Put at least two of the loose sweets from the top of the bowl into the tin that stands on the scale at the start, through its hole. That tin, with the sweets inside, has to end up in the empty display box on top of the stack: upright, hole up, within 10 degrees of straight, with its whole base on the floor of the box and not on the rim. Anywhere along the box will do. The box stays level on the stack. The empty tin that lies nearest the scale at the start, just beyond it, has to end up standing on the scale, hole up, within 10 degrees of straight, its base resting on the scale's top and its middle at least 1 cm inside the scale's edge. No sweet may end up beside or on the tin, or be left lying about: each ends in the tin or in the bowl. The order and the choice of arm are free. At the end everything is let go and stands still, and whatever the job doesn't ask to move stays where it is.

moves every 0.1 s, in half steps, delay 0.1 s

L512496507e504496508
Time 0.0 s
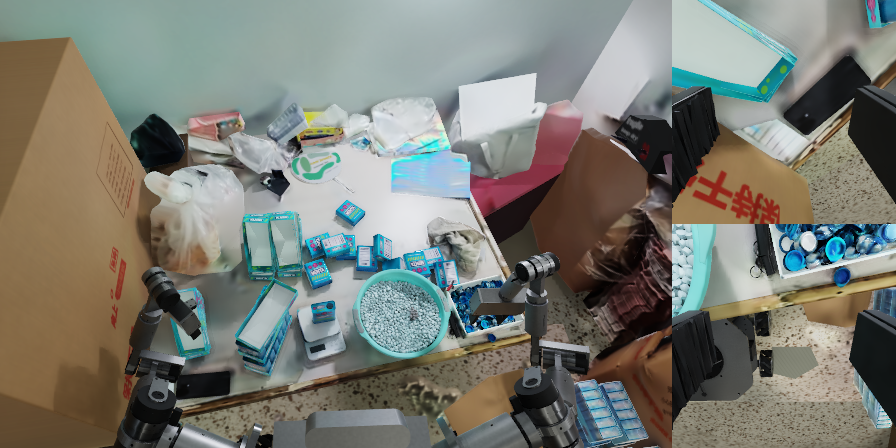C556 R618797368499600499600502503072e644778334 L395796359499600497576499435072e375776328

R498504496 L545486527503506497500e514482530
R498504496 L584472547504514495500e526462553
R498502496 L613460555504516495500e536442572
R498502496 L633448557504514495500e546424583
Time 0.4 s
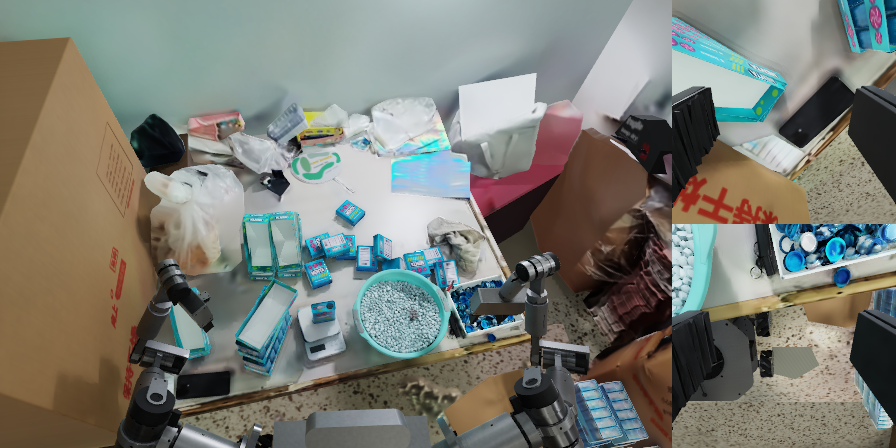C556 R618797368498600499600502503072e644778334 L411791367501600499571498430072e380769336

R497502497 L638440548504510498500e550408584
L632434535502506501500e554394576
L619436527500500503500e553390565
L601440520502494504500e547394550
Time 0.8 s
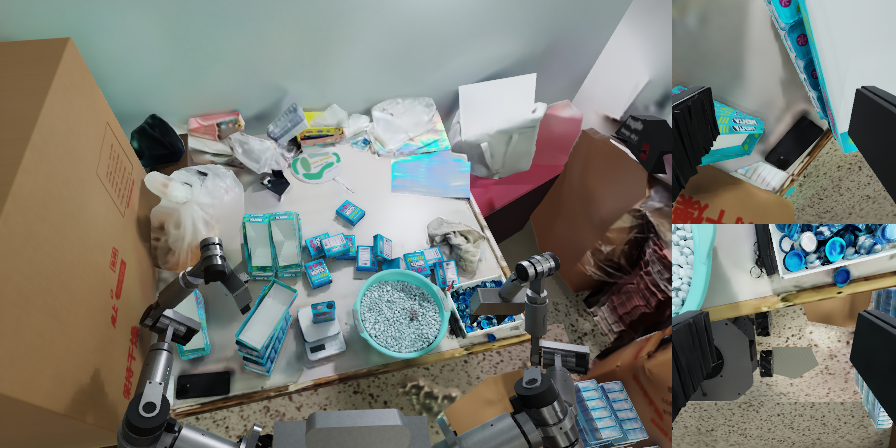C556 R618798368499600499600501503072e644778334 L439778375502600499569498428072e389750351

L579448512502492504500e540404536
L556458508502492501500e529426522
L533474504502494501500e517456511
L514490502e509482505
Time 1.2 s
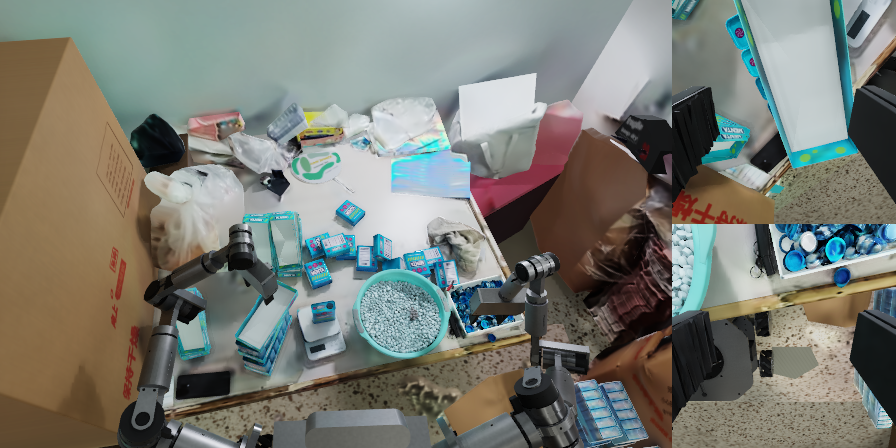C556 R618798368499600499600501503072e644778334 L451770376500600500573500432072e395735357

L504498501
hold
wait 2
R488504508499496502500e492502504
R453516531499482507500e467504517
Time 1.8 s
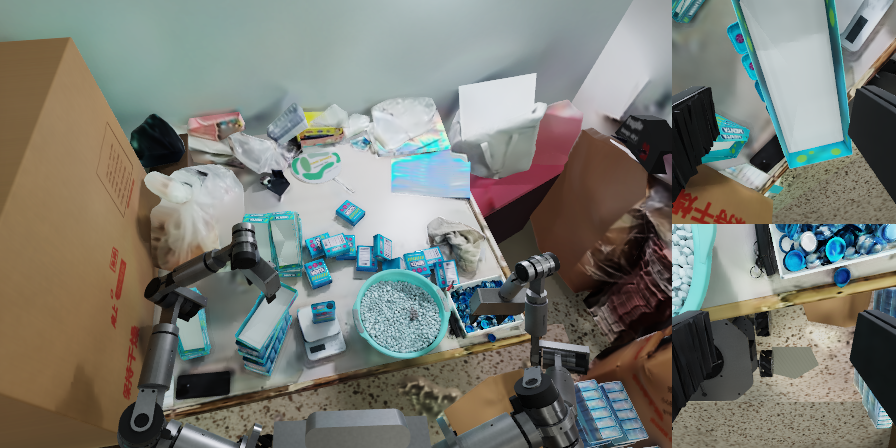C556 R617798368498600498600502505072e641778336 L451769376500600500573500432072e396733358

R410526558498466512500e435506531
R370534574498452512500e405502545
R344536580501442508500e385494550
R335536575503436503500e378486546
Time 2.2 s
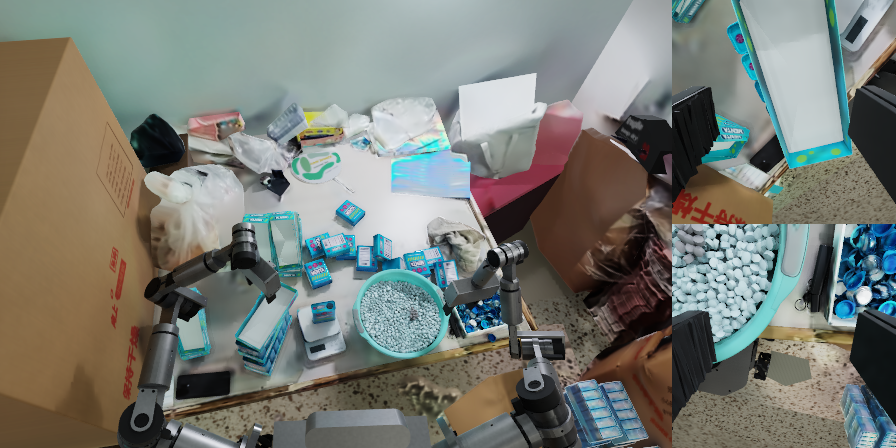C556 R592805383492600496592509538072e626778342 L451770376500600500573500432072e396733358

R342530563507436495500e380476540
R362522549509442492500e395472529
R395516535508452491500e416474519
R438508518506470492500e450482510
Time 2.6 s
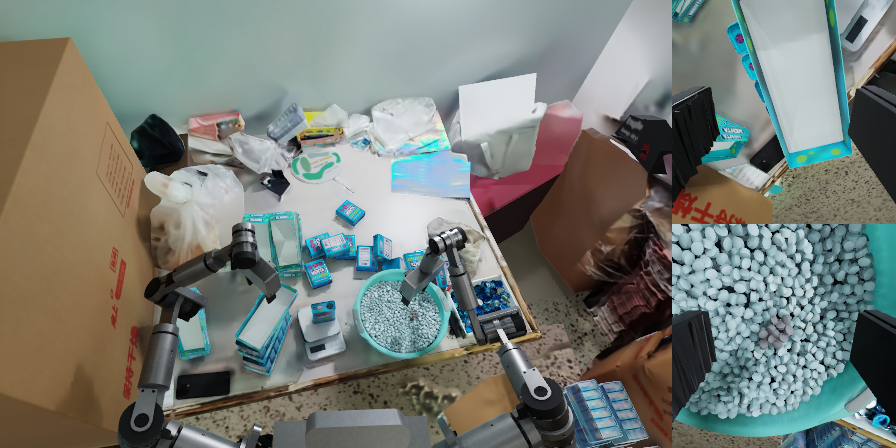C556 R566811394497600498571503571072e607774349 L451770376500600500573500432072e396733358

R476500506503490497500e481492505
R496500502
hold
hold
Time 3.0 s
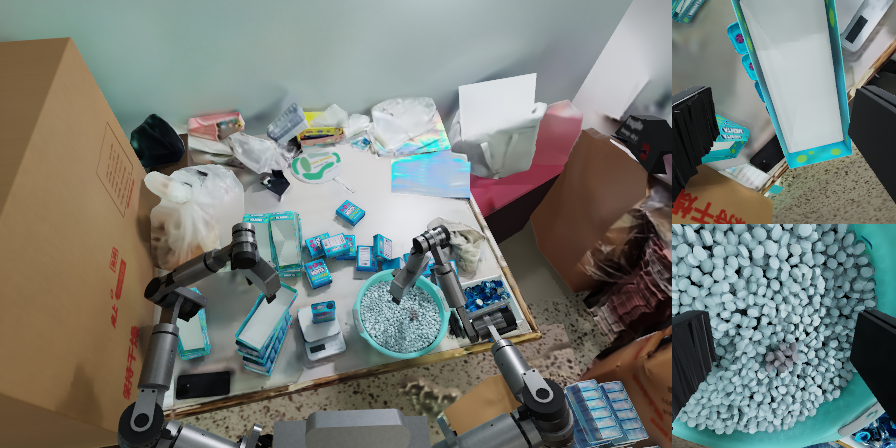C556 R560811395500600500564500577072e599772350 L451770376500600500573500432072e396733358

hold
R493506512e493498499
R479528537500504503500e473496498
R467552555502506504500e453494494
R463570550499502502500e445492491
R466572531497496497500e447488492
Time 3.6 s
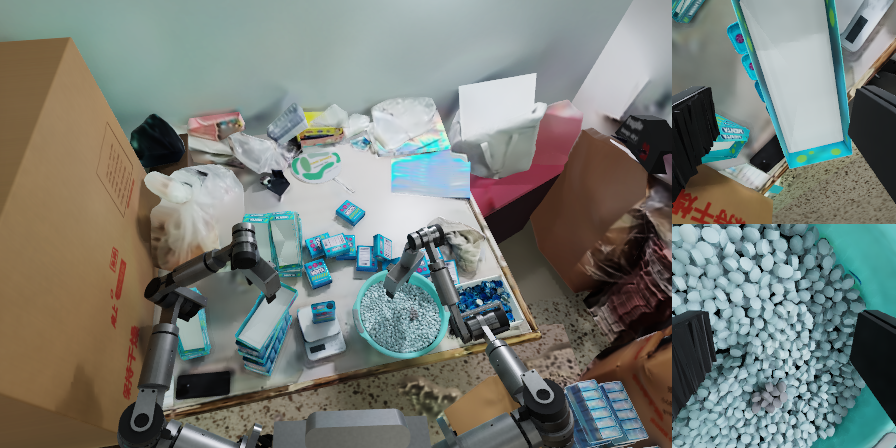C556 R555822406498600501566500575072e594771349 L451770376500600500573500432072e396733358

R477552512497494497500e465492495
R492520501e487498497
hold
hold
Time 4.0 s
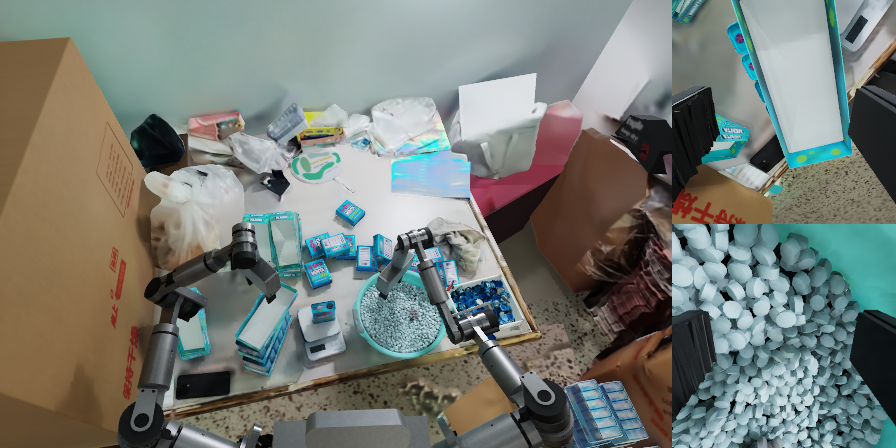C556 R553828407499600500564501577072e588770348 L451770376500600500573500432072e396733358

hold
hold
R499502502500500500460
R499504502500500500460
R499504502500500500476
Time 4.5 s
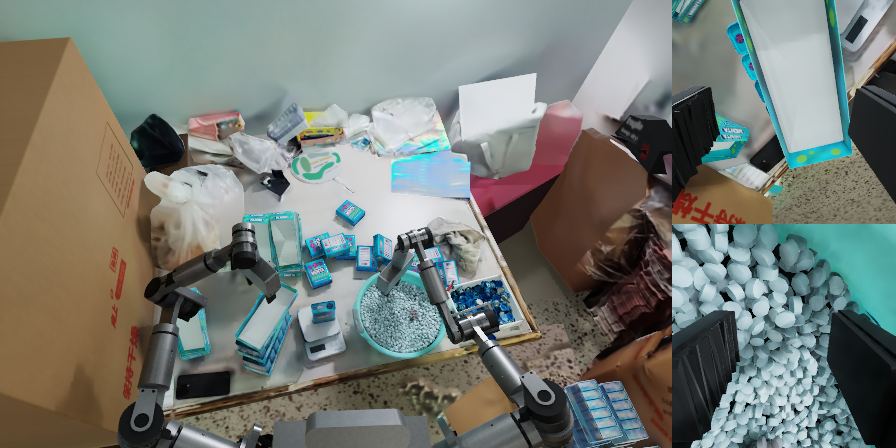C556 R552828407499600500564501577036e588770349 L451770376500600500573500432072e396733358

R497504503500500500488
R497504503500500500495
R499504502
R499504502
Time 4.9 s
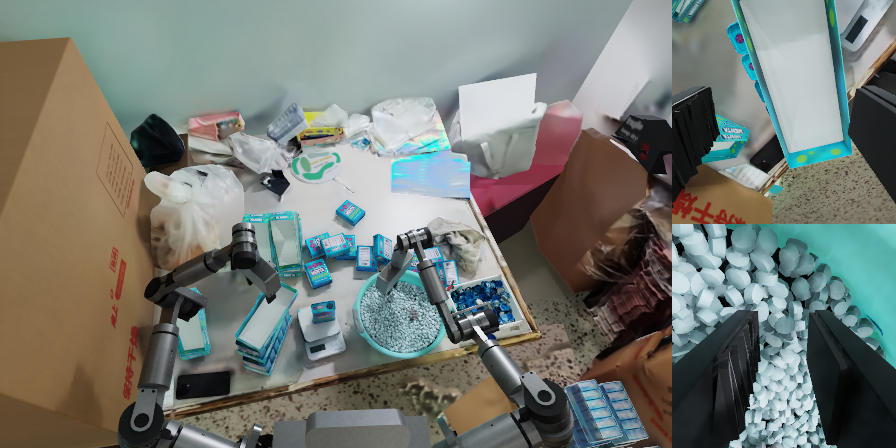C556 R552829408499600500564501577025e588769349 L451770376500600500573500432072e396733358

R497504503
R499504502
R500504503
R500506503
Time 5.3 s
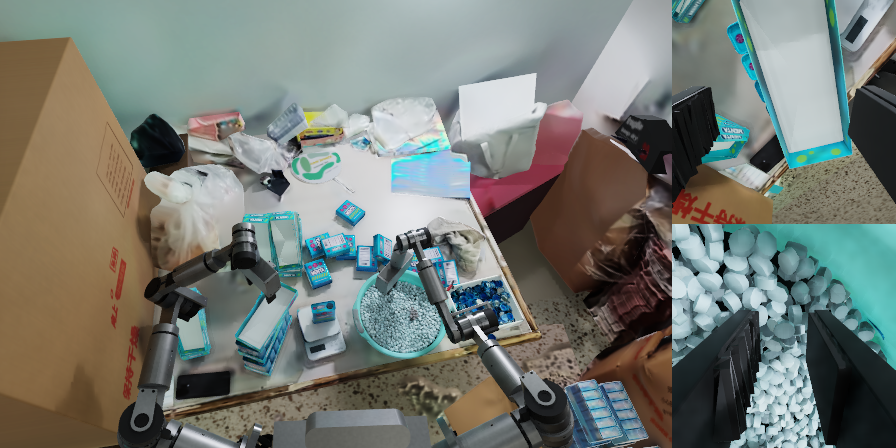C556 R552830408499600500564501577024e588769349 L451770376500600500573500432072e396733358

hold
R499502502
R499504502e490502494
R500506500e491504492
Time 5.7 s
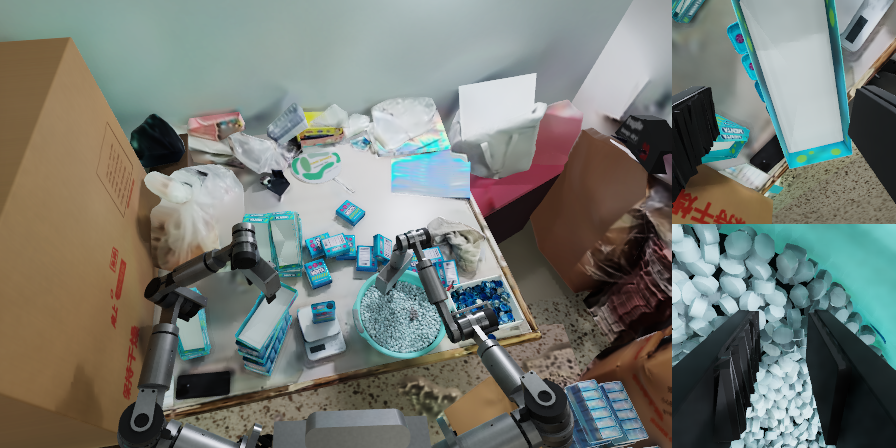C556 R552830409500600500564500577024e587769349 L451770376500600500573500432072e396733358

R497506497
R500504500
R500504500
R500506500
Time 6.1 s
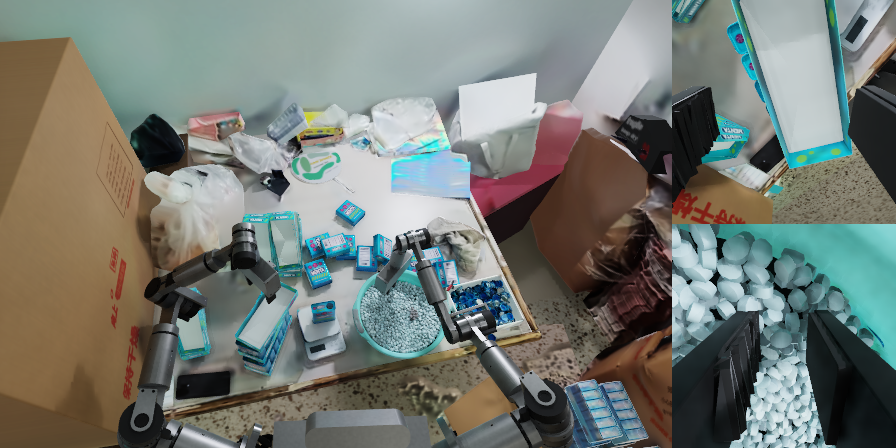C556 R552831409499600500564500577024e586769348 L451770376500600500573500432072e396733358

R500506500
R500504500
R500504500
R500504500
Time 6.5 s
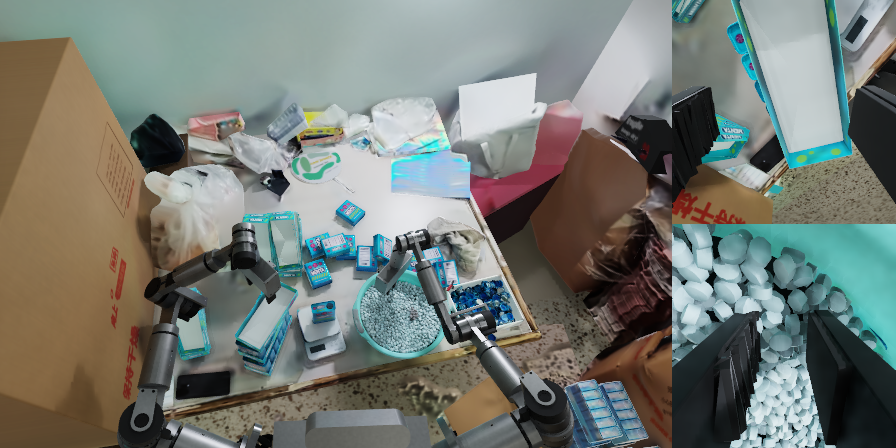C556 R552832409499600500564500577024e586769348 L451770376500600500573500432072e396733358

R500504500
R500506500
R500506500
R500500500
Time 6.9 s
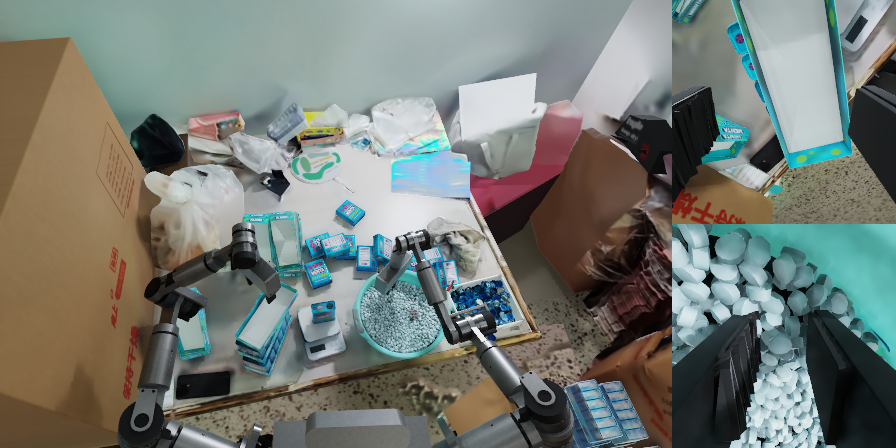C556 R552832409499600500564500577024e586769348 L451770376500600500573500432072e396733358

R500500500
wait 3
R500500500
R500498500500500500483
R500500500500500500483
hold
hold
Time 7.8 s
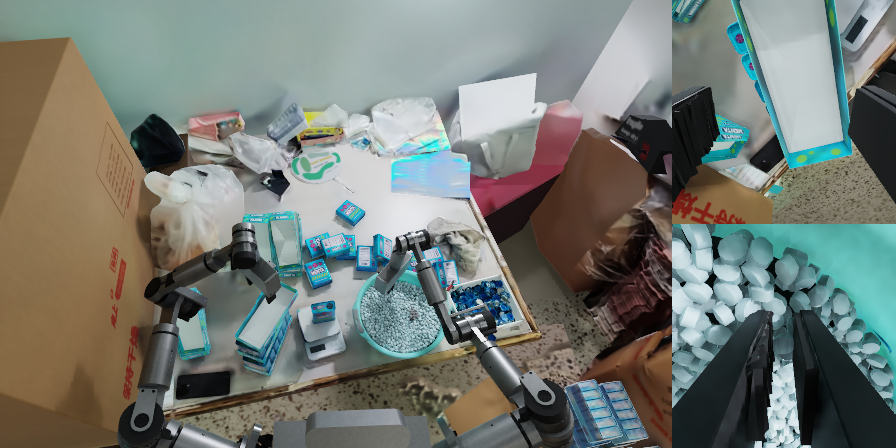C556 R551832409499600500564501577010e586769348 L451770376500600500573500432072e396733358

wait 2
R500470500
R500442500
R477426494505494504500
R455422486506488508500
R431428476507482511500
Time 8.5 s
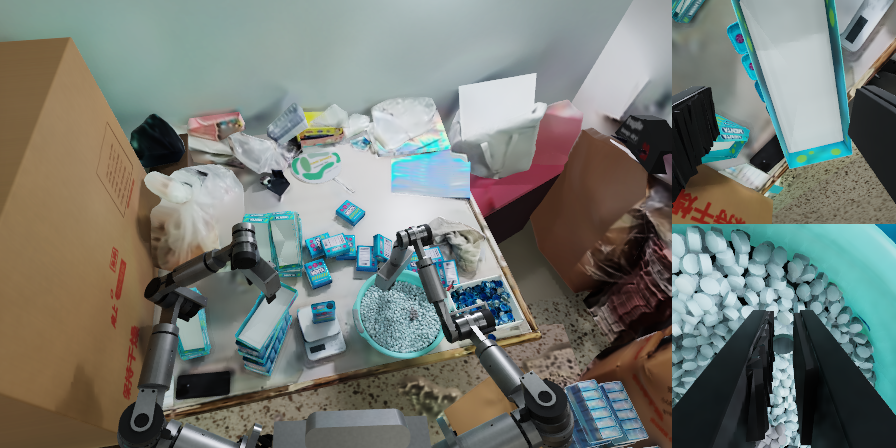C556 R548819407497600501561501579010e584768348 L451770376500600500573500432072e396733358

R416434469508480512500
R447464479505488507500
R485492496
hold
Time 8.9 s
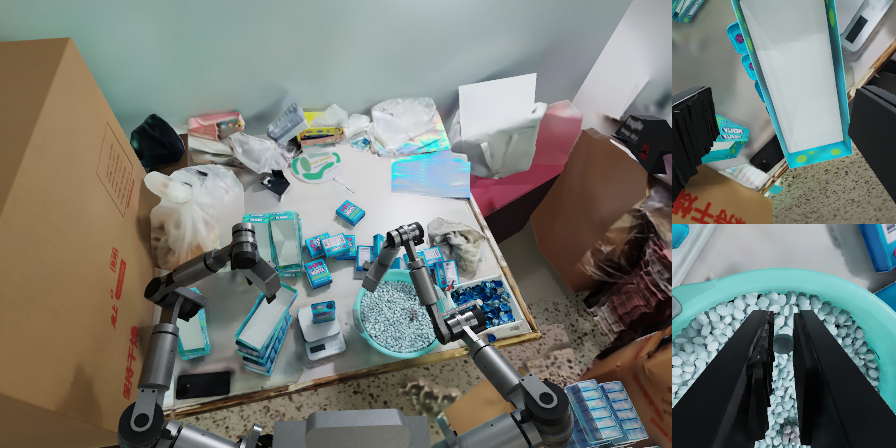C556 R536810402491599505553501585010e579767347 L451770376500600500573500432072e396733358

hold
hold
R455506486505494509500e492512485
R364516451515478526500e473538454
R345516433515474528500e470542446
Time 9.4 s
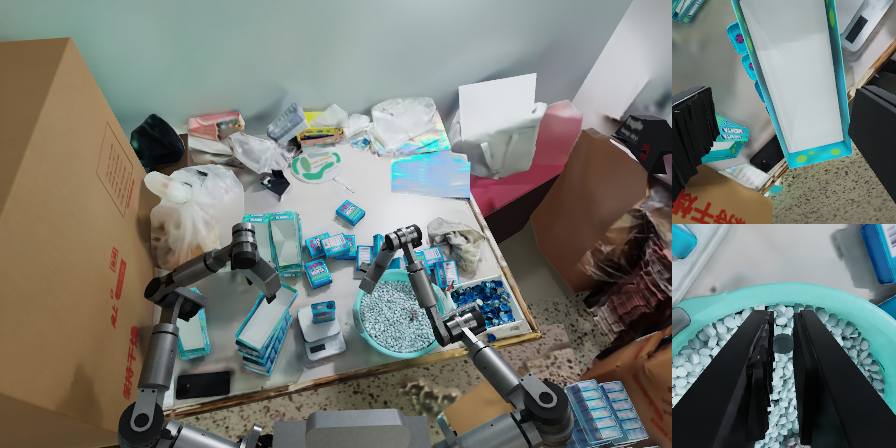C556 R528811401485599508549500587010e578768345 L451770376500600500573500432072e396733358

R424508457507488514500e485522472
R486502488
hold
hold
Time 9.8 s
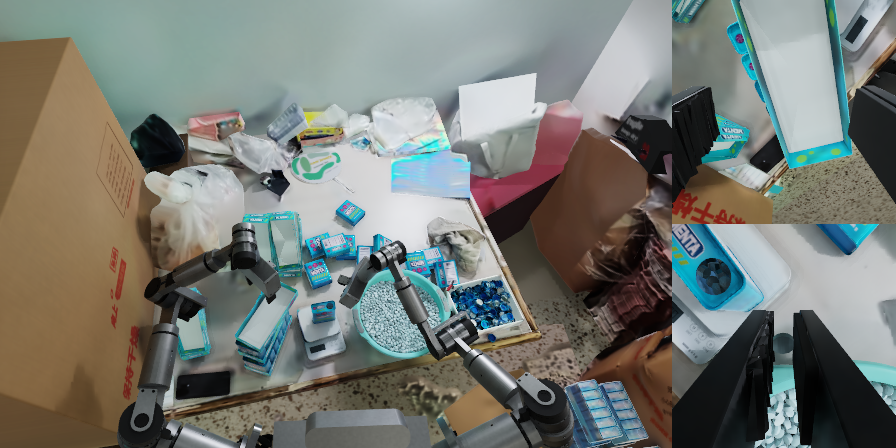C556 R513813393475596511542500591010e574773339 L451770376500600500573500432072e396733358

hold
R471508488500498500500e490496497
R416520461502494501500e469490490
R409522453502492501500e465490486
R455512473e481494492
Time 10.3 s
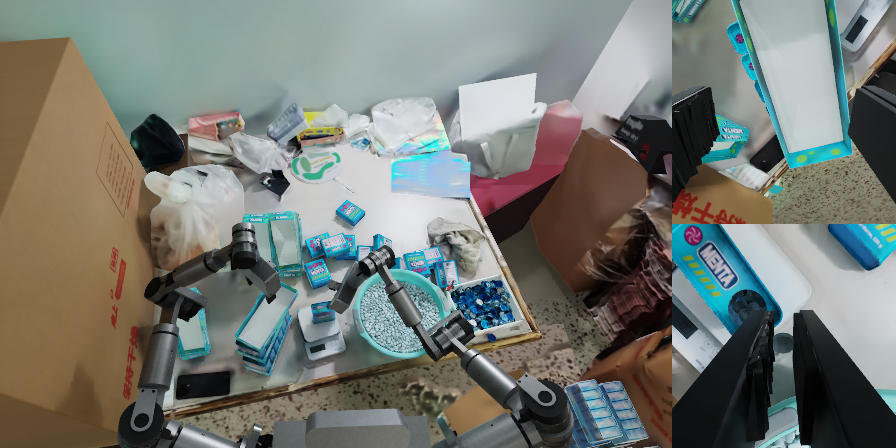C556 R500816387474596511539500592010e572772338 L451770376500600500573500432072e396733358

R491502495
hold
hold
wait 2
R498500499500500500516
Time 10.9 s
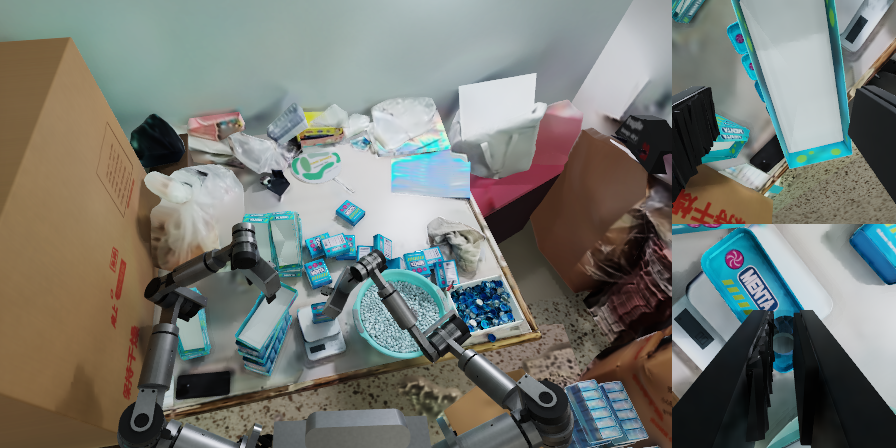C556 R500817386474596511538500592010e570771337 L451770376500600500573500432072e396733358

R500500500500500500516
R500500500500500500505
hold
hold
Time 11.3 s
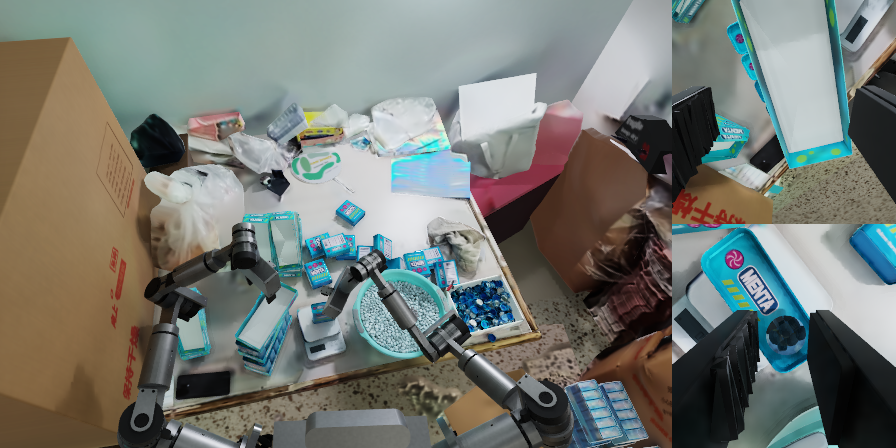C556 R500817386474596511538500592026e570771337 L451770376500600500573500432072e396733358

hold
R516478500
R531456500
R557442504
R578436503
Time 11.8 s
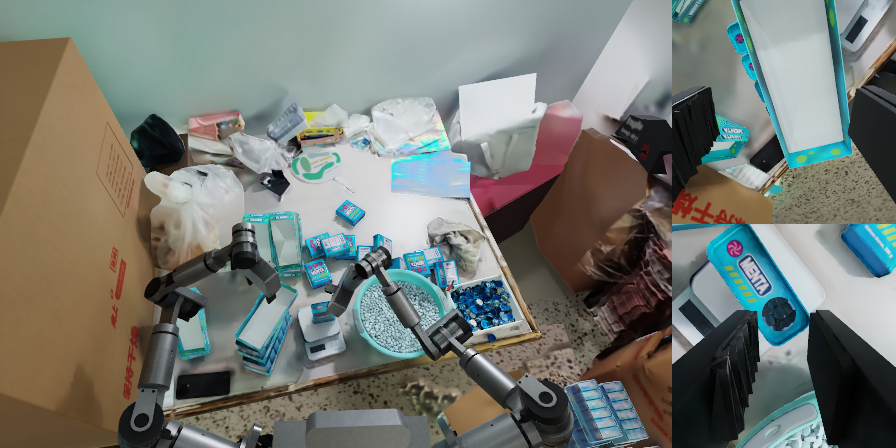C556 R506808386474596511538500592026e572771339 L451770376500600500573500432072e396733358

R551466504
R512492505e515500510
hold
hold
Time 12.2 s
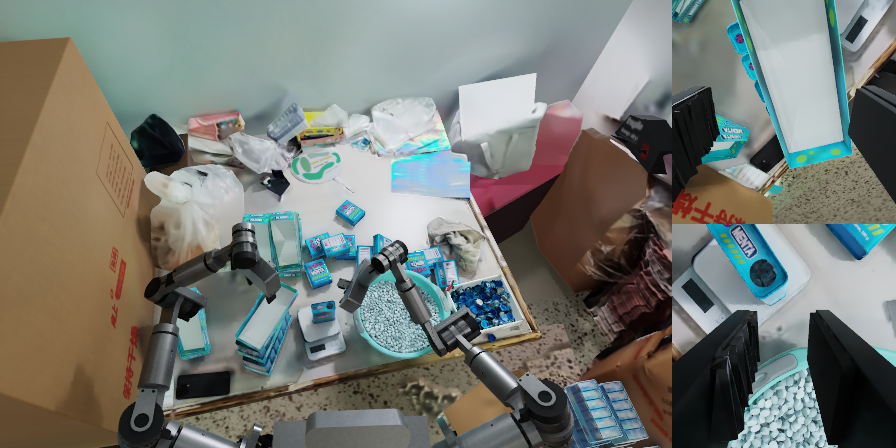C556 R513804386474596511538500592026e577772341 L451770376500600500573500432072e396733358

hold
hold
R530514507498502499500e519510503
R613546521494504492500e569534505
R710580527491504482500e626554502
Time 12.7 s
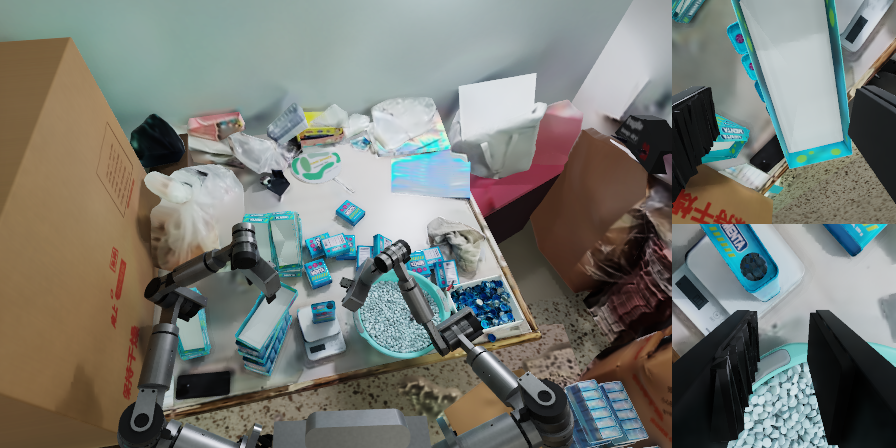C556 R518806388475596510539500592026e582774341 L451770376500600500573500432072e396733358

R772596515489504475500e668560487
R788588486488502471500e678550469
R751562465488500471500e656532461
R663534467493498481500e601514470
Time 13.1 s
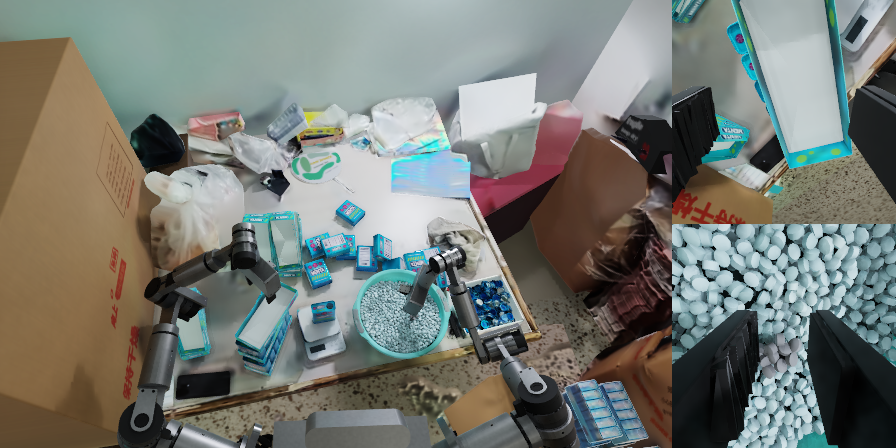C556 R579825387497600501540501592026e613784338 L451770376500600500573500432072e396733358

R565514484499498492500e541506485
R513504497
hold
hold
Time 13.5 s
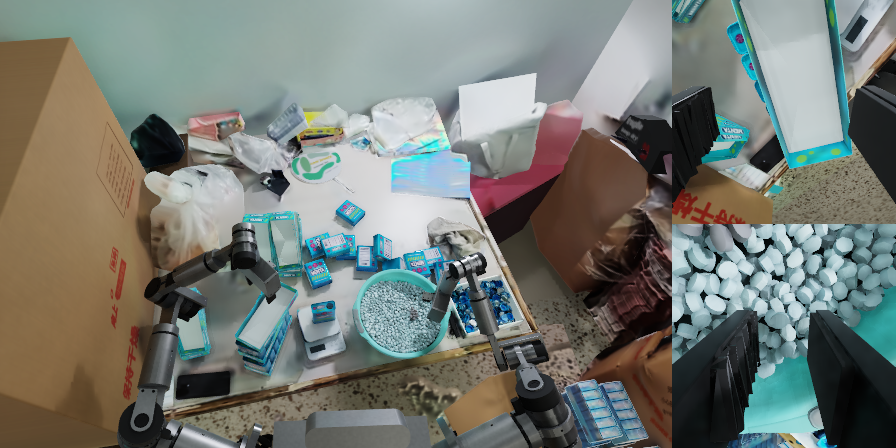C556 R587827385500600501539499592026e623786335 L451770376500600500573500432072e396733358

hold
R496510499
R494522498
R494520498
R497522497
R500526500
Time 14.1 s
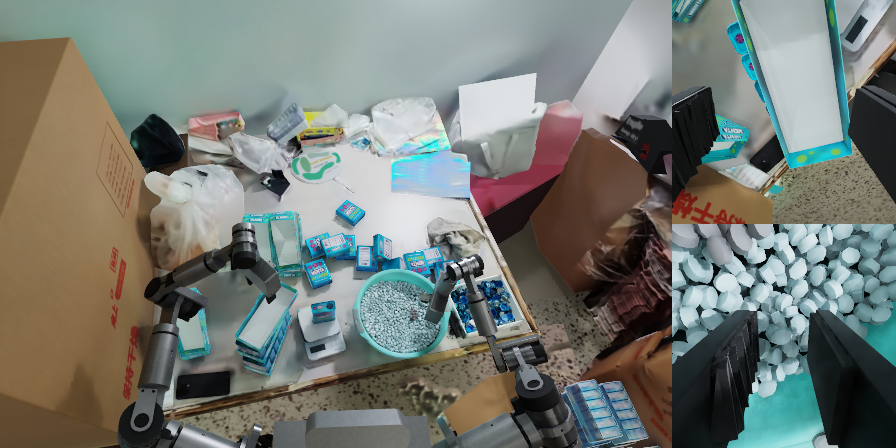C556 R586830386500600501539499592026e622787334 L451770376500600500573500432072e396733358

R501520498
R500508497497500500481
R500502500497500500481
R500504497
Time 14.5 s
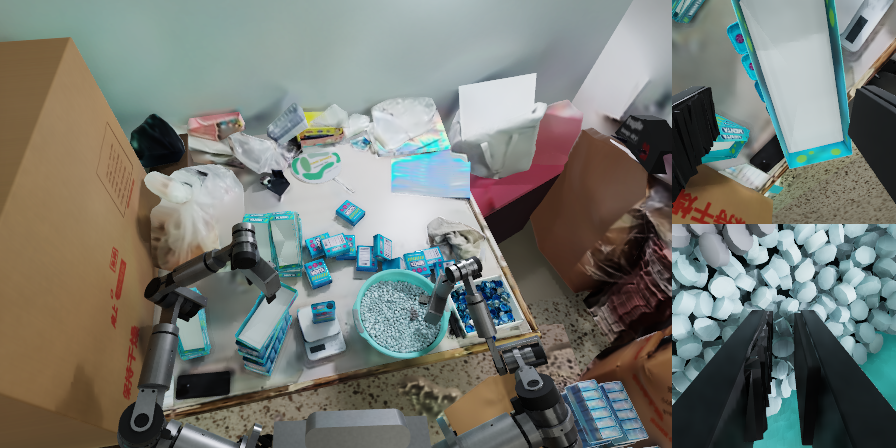C556 R586832385499600500539500592010e622788333 L451770376500600500573500432072e396733358

R500496497
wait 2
R500472500
R500442500
R473426504505500507500
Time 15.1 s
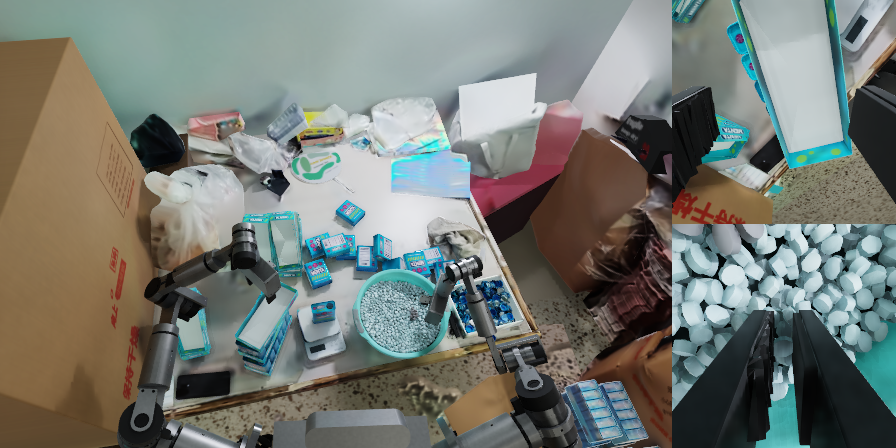C556 R586829384500600499539501592009e622787334 L451770376500600500573500432072e396733358

R449420504508500515500
R425428505509500521500
R410436505510500522500
R446464502505500512500
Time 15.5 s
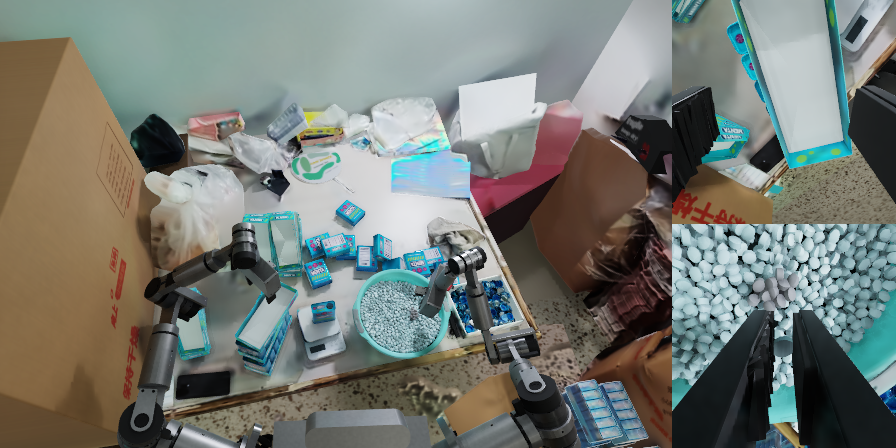C556 R572812385487599506539500592009e616784339 L451770376500600500573500432072e396733358

R484490500
hold
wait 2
R481502505500500503500e490498502
R426508516501500508500e462494508
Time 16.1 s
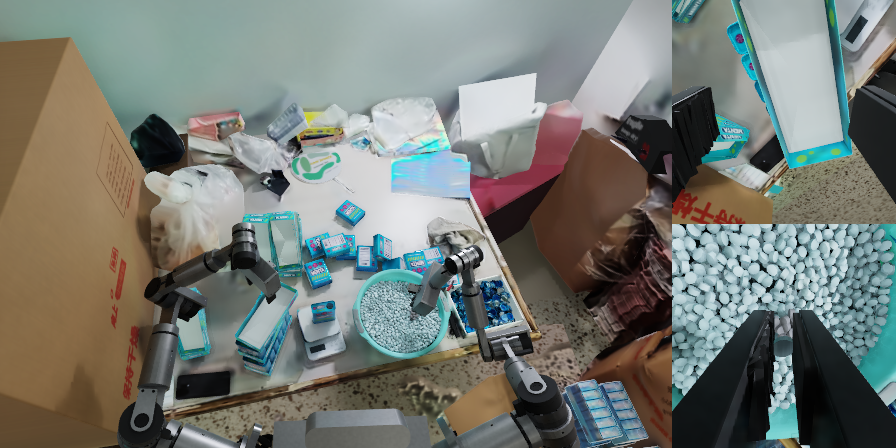C556 R568810386484599506539500592009e609783340 L451770376500600500573500432072e396733358

R362516525503500513500e429488511
R309516522503500515500e402480511
R282516511503500515500e389472508
R284514496507498514500e389466501
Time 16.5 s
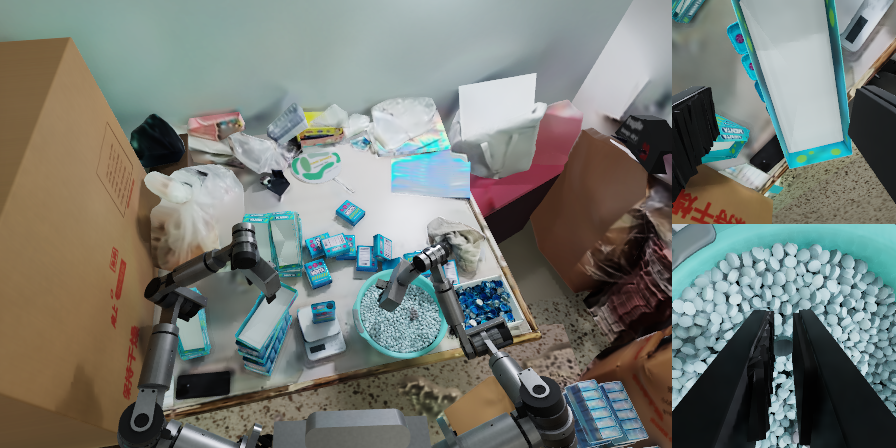C556 R537814390475596508540502592009e597780342 L451770376500600500573500432072e396733358

R310512484508496509500e400466495
R353510479508498506500e421470491
R410504482505498504500e453480494
R466500490e481490497
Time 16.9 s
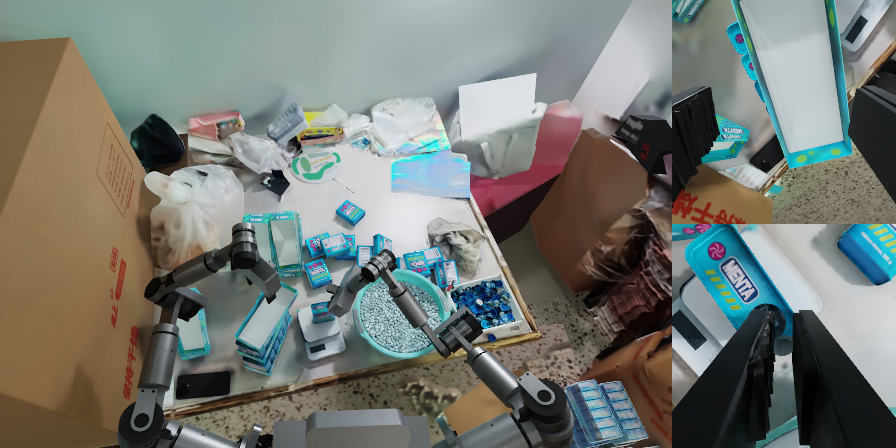C556 R501816388468594513539501592009e579774341 L451770376500600500573500432072e396733358

R494500500
R500500500
hold
hold
R500500500500500500516
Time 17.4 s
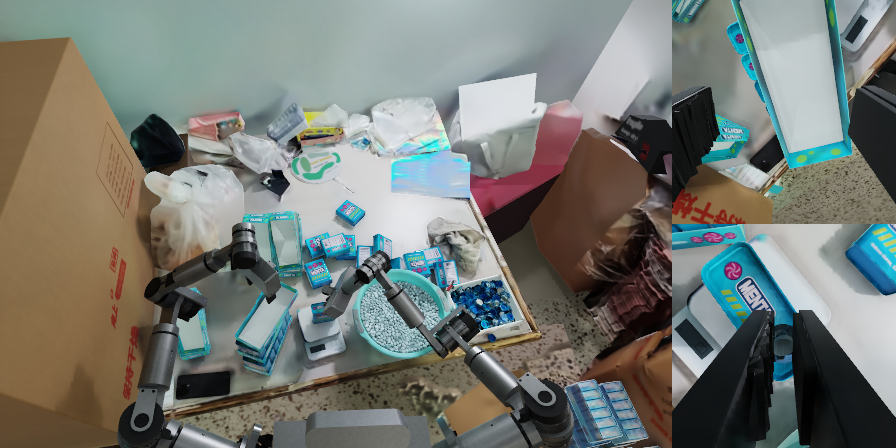C556 R499817387468594513539500592009e577773341 L451770376500600500573500432072e396733358

R500500500500500500516
R500500500500500500505
hold
hold
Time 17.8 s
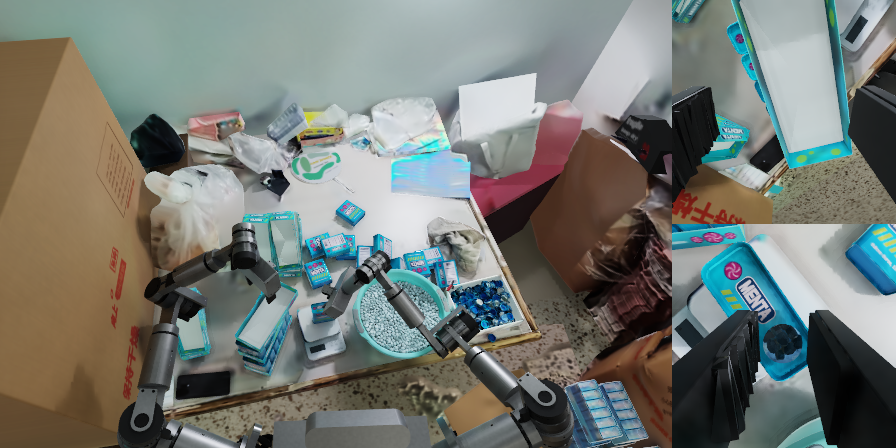C556 R499817387468594513539500592025e577773341 L451770376500600500573500432072e396733358

hold
R516478500
R530456502
R557444504
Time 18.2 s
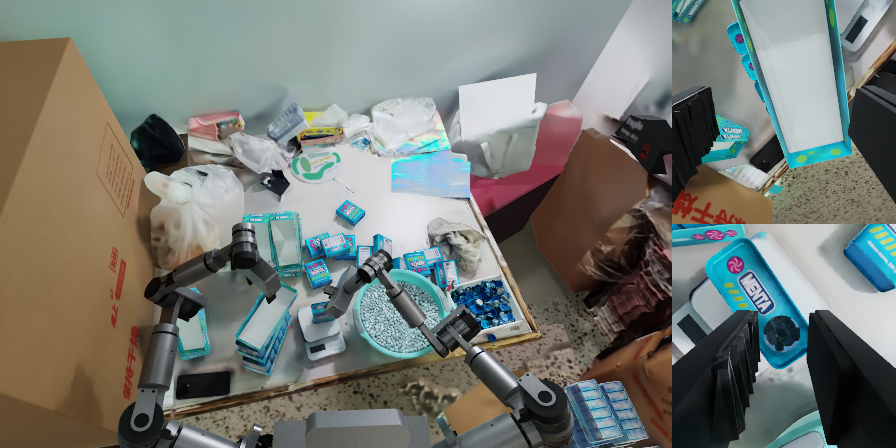C556 R502812387468594513538500592025e579773342 L451770376500600500573500432072e396733358

R580436502
R550464503
R513492503
hold
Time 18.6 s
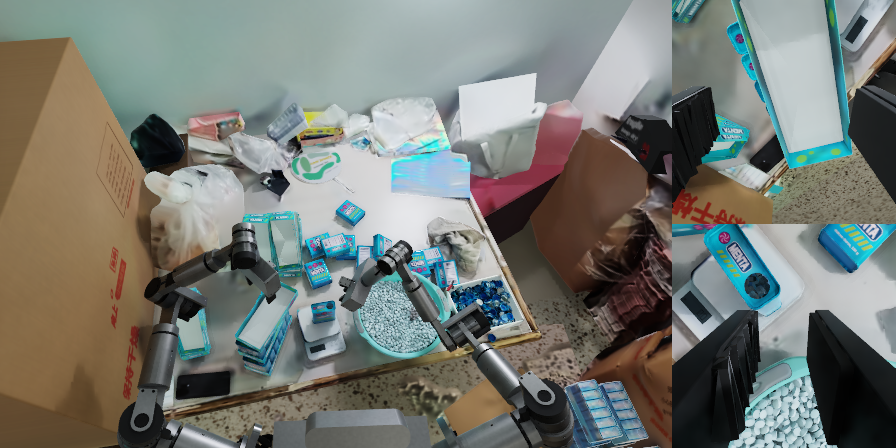C556 R512803388468594514539500592025e584773344 L451770376500600500573500432072e396733358

hold
hold
R503500503501498498500e502500501
R511500509505492497500e505500504
R521498515509484495500e512500505
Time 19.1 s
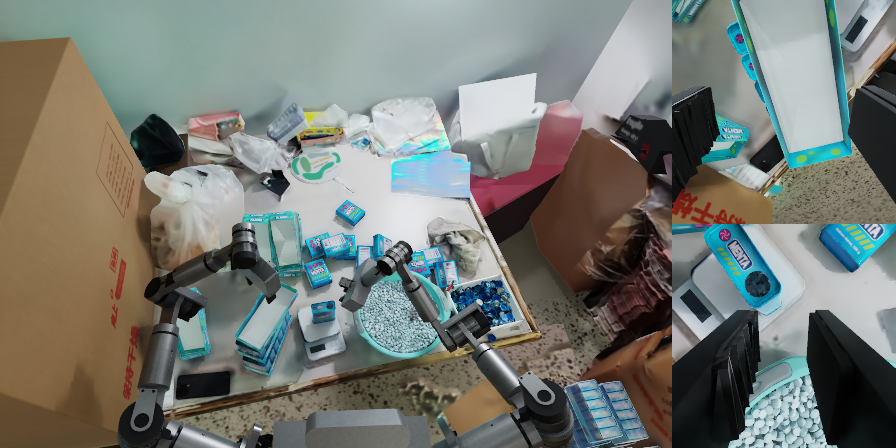C556 R512803388468594514536498593025e585773345 L451770376500600500573500432072e396733358

R532498521511478493500e516500509
R541498526513472490500e521498510
R548498530516468487500e524498512
R554498532514466486500e527498512
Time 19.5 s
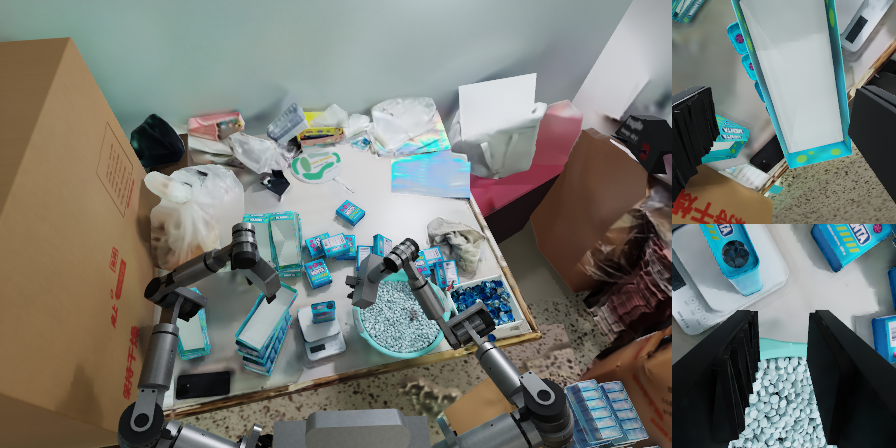C556 R521803393472594517515486598025e588773346 L451770376500600500573500432072e396733358

R555496533516464484500e527496512
R557494532516464484500e528498510
R555494531514464486500e528498510
R551496527513466485500e526498509
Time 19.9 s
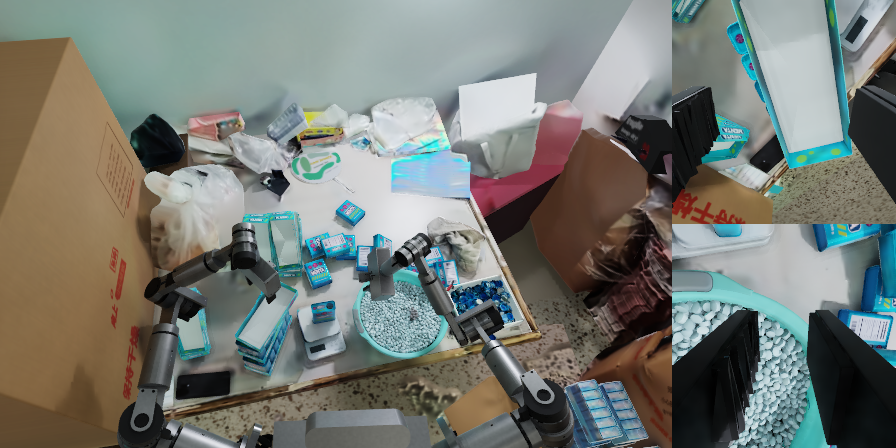C556 R532802400478595521484475595025e594772349 L451770376500600500573500432072e396733358

R547496521512470486500e525498508
R540494518509476489500e520498507
R530498514505482491500e515498504
R516498509504490495500e507498504
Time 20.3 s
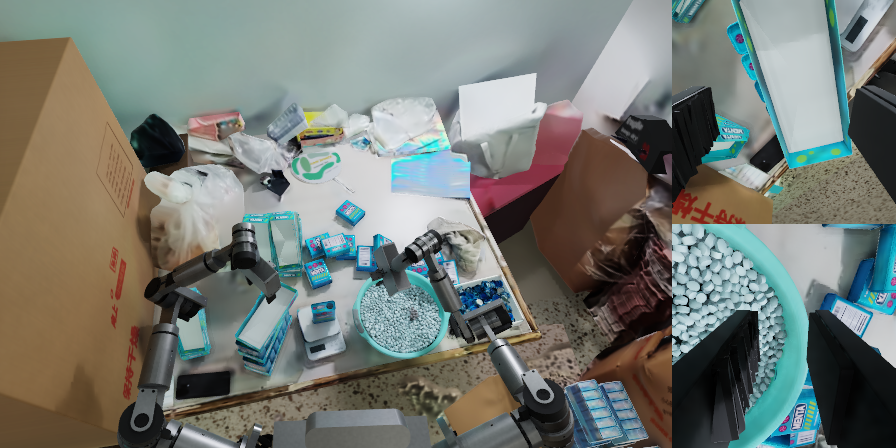C556 R540801403481595524465471589025e598772350 L451770376500600500573500432072e396733358

R506498502e504500501
hold
hold
hold
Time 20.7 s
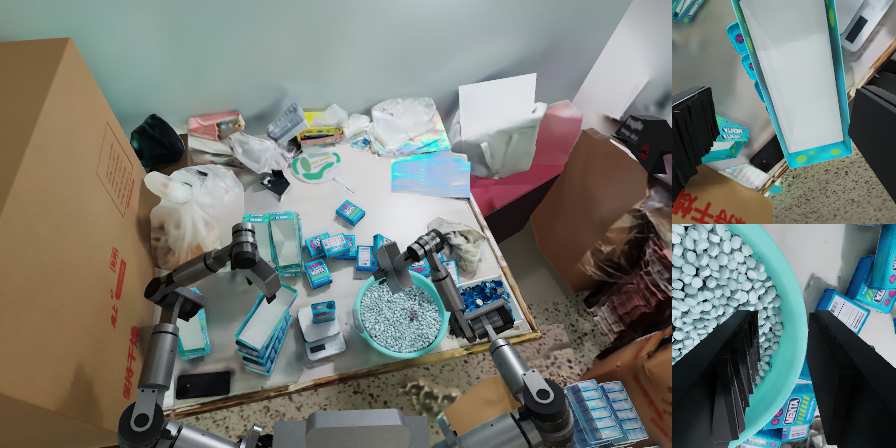C556 R542801404482595525463470588025e599772350 L451770376500600500573500432072e397733358

hold
L508504499498502499500e504498501
L534520497493512499500e523496504
L566538496489522501500e546494507
L593556492487530500500e567490507
L607570493486534498500e580488504
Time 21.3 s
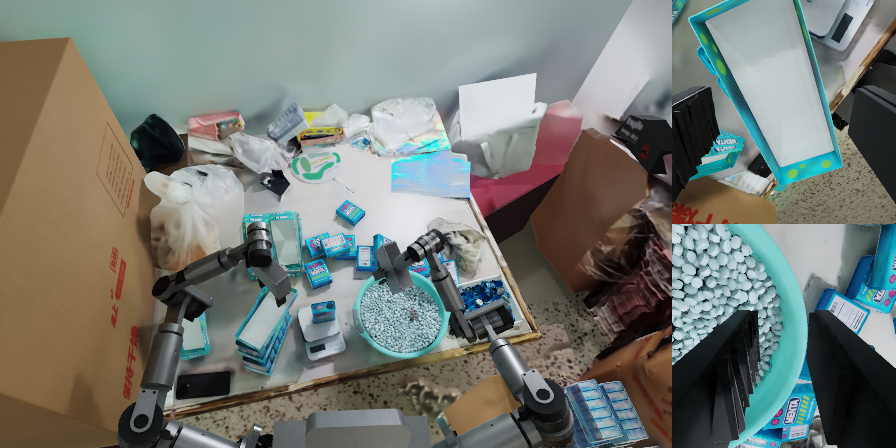C556 R542801404482595525463470588025e599772350 L464778376500600493562494422072e406732358

L612580500488536498500e591486501
L610582506496536499500e596486494
L601580517503534500500e598486489
L589574531508530499500e594486482
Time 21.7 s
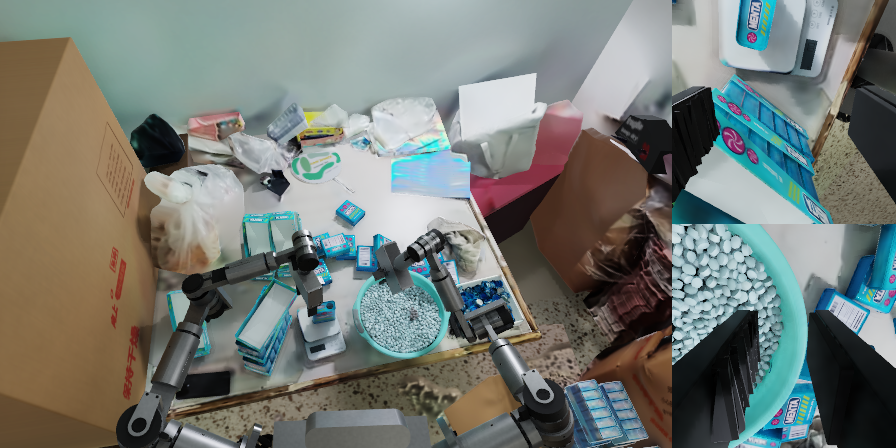C556 R542801404482595525463470588025e599772350 L485793377500599488542489410072e422729358

L574562539513528497500e583488479
L559546542514524499500e569490480
L543530536513518500500e554492483
L525514523510510501500e530496489
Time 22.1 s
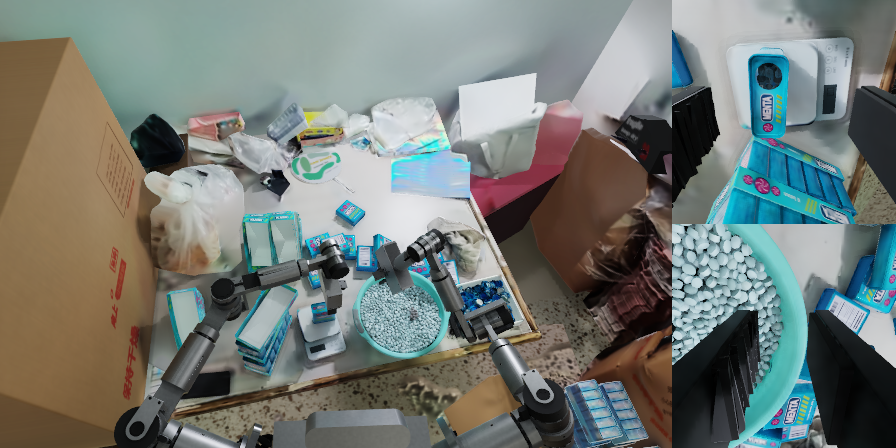C556 R542801404482595525463470588025e599772350 L500805385500600497523497403072e437727354

L508504509e508500496
hold
hold
hold
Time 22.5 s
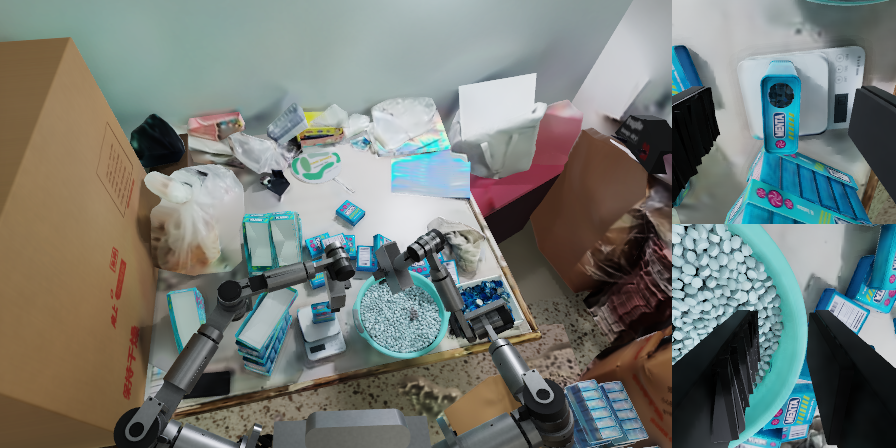C556 R542801404482595525463470588025e599772350 L502806387500600500520500402072e441727353

hold
L494520500e490506502
L481558497e475516508
L472568492e471518510
L481536495e482510506
L493510499
